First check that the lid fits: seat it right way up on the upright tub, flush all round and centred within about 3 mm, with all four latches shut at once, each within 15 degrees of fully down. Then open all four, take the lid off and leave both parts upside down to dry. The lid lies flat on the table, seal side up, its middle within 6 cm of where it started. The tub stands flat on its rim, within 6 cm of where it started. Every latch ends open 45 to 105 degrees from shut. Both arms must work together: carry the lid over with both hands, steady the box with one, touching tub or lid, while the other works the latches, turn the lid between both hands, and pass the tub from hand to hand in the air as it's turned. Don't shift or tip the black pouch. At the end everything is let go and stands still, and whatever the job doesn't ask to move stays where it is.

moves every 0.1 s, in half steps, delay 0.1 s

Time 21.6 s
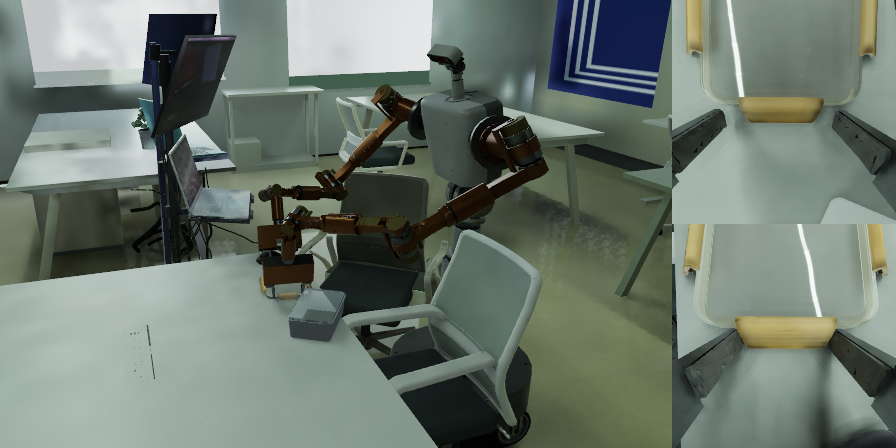C520 R452720745509586450402500482064e502675842 L461719690494592538598499518084e543640631

L500514500
L500510500
L500504500500500500474
L500502500500500500474
L503502501500500500490
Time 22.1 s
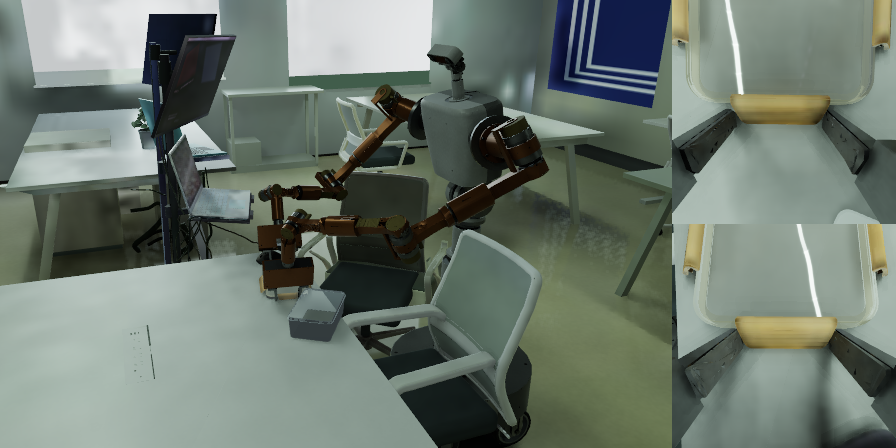C520 R451720745509586450402500483064e501675842 L461721690494592538598499517066e543641632

L500500500500500500494
L500500500500500500494
L501500502500500500494
R500482500 L502482499500500500504
R502466499 L502460499
R499456498 L500452500
R497452499 L497452499
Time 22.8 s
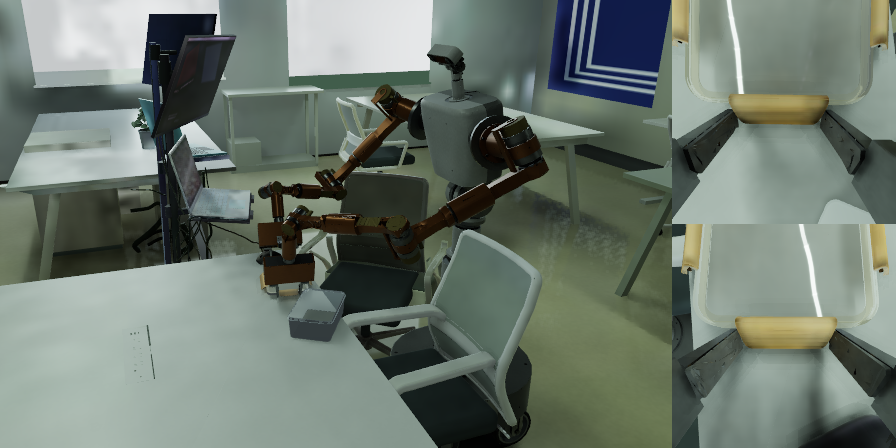C520 R452717746509587451402501482064e501675842 L462717691494592538598499518064e543640630

R499472498 L497472499
R499492498 L499490498
hold
hold
hold
